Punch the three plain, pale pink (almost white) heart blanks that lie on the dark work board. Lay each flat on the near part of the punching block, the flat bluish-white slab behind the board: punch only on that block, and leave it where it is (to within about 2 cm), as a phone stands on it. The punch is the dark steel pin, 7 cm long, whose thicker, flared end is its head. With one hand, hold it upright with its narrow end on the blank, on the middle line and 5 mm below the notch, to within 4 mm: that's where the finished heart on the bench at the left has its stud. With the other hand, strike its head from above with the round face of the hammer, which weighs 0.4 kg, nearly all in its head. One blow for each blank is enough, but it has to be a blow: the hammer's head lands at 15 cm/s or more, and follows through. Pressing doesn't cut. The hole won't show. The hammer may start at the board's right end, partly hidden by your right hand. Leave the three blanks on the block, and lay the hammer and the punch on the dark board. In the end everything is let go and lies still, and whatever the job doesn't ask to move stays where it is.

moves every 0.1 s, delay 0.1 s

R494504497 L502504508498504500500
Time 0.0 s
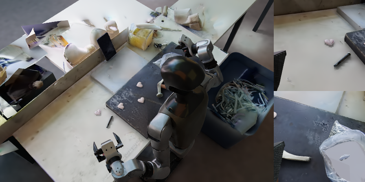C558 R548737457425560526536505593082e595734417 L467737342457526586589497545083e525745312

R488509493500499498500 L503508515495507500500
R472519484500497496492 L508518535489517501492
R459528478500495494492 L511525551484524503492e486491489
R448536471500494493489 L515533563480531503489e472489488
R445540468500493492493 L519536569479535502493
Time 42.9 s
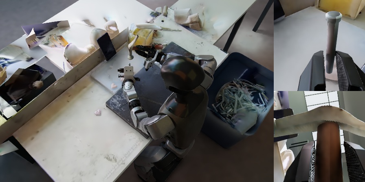C558 R498727457408484535520402508025e586723431 L493762454500527596600499500010e507743365

R502501504 L505493509504500502491
R503501504 L503492507504501502491
R503501504 L503491506505501502491
R502501504 L502490505505501502491
R501500502 L502489505505501502491
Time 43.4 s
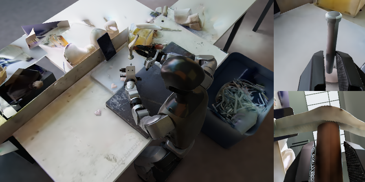C558 R499727457408484536520403509025e586723431 L494765455499527596600499501010e508742367

L502488505505501502491
L502487505505501502491
L502486505505501502491
L502486505505501502491
L502486505504501502491
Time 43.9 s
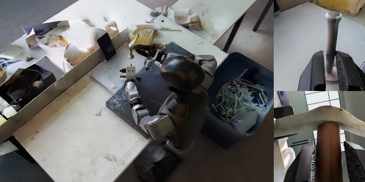C558 R499727458408484536520403509025e586723431 L494765455499527596600499501010e508741368

L502489504504501501491
L501493502
L501497501
hold
hold
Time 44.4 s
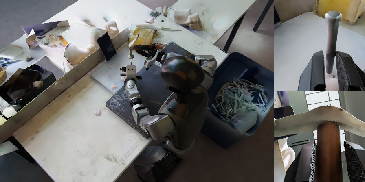C558 R499727458408484536520403510025e586723431 L494762457499523597600501501010e508741368

hold
L501503500
L502506501
L502507501
L502507501
L500506500
L499505500
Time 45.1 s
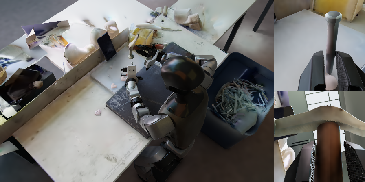C558 R499727458408484536521403510025e586723431 L496764457500523597600501499010e508740369

L498505499
L499504499
L499504500
L499503500
L498503499
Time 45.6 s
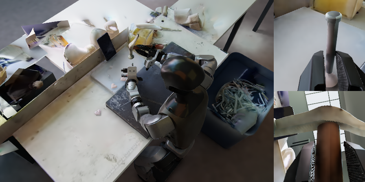C558 R499727458408484536521403510025e586723431 L496766457501523597600501499010e508739370

L498502499
L498502499
L498503499
L498502499
L499502499
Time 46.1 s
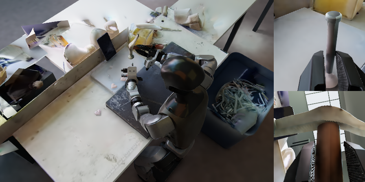C558 R499727458408484536521403510025e586723431 L496766457500522598600501499010e508739371

L499502499
L499502499
L499502499
L499502499
L499502499
L500502499
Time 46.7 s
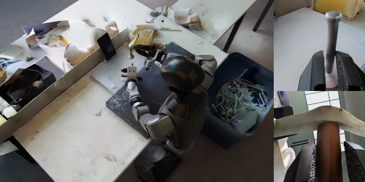C558 R499727458408484536521403510025e586723431 L496766457500522597600501500010e508739371

hold
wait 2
L500497499
L500492500
L500491501
L500491502
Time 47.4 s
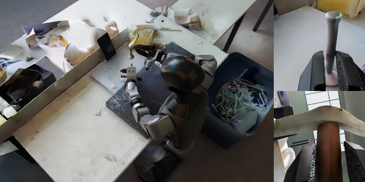C558 R499727458408484536521403510025e586723431 L495766456499524597600500501010e508740370

L501492503
L501495502
L502498502
L502498503
L502499503
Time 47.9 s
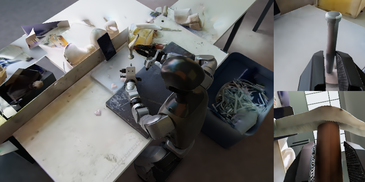C558 R499727458408484536521403510025e586723431 L494766456499524597600501501010e507740369

L503500503
L503501502
L503502501
L502502501
L502502501
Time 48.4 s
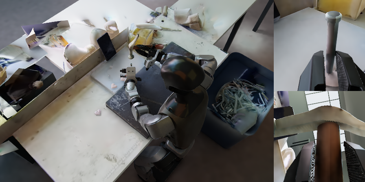C558 R499727458408484536521403510025e586723431 L494766457499522598600502501010e507739371

L503502500
L503502500
L503502500
L502502500
L502501500
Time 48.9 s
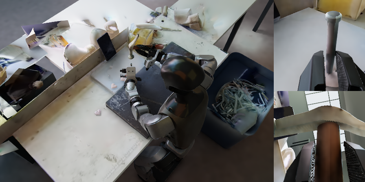C558 R499727458408484536521403510025e586723431 L494766457499522598600502501010e507738371

L502501500
L502496500
L501492500
L501491500
L500490501
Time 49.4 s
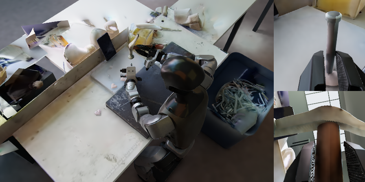C558 R499727458408484536521403510025e586723431 L495766457500524597600500500010e508739370

L500492502
L500494503502500502491
L499495503503500502491
L499497503502500502491
L499499502
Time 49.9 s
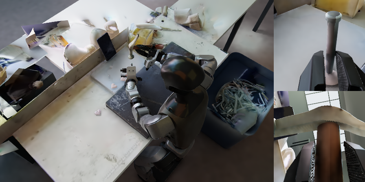C558 R499727458408484536521403510025e586723431 L495766457500525597600500500010e508740370

L499500501
L499500501
L499501500
L498501500
L498501500
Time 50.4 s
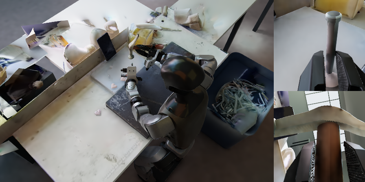C558 R499727458408484536521403510025e586723431 L495766457500523597600502499010e507739371

L498501500
L498501500
hold
L498501500
L498501499
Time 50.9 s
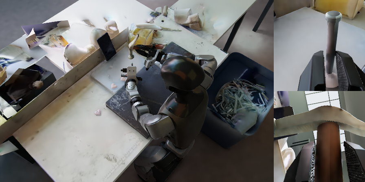C558 R499727458408484536521403510025e586724431 L495766457500523597600502499010e507738371

L498501499
R502547501
R504593501
R504580500501500496490 L498501499
R504537497502499495490
